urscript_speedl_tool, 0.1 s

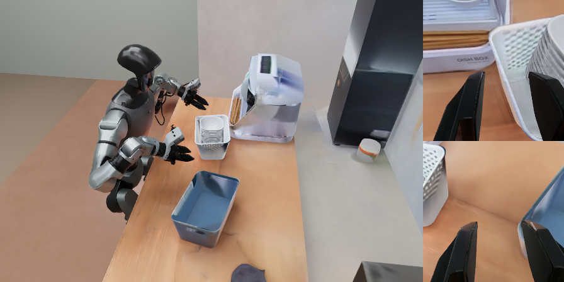R -78 735 861, 82 49 31, 32 6 -94, 33. L -29 753 1217, 85 45 -28, -30 -4 -95, 33. Camera 900, 0 61 79, 100 0 0

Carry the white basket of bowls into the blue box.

speedl(in_tool([0.038, -0.081, 0.100, -0.11, 0.06, 0.21]), a=5) # right
rq_move(162) # right
speedl(in_tool([0.013, 0.000, 0.025, 0.22, 0.10, -0.20]), a=5) # left
rq_move(162) # left
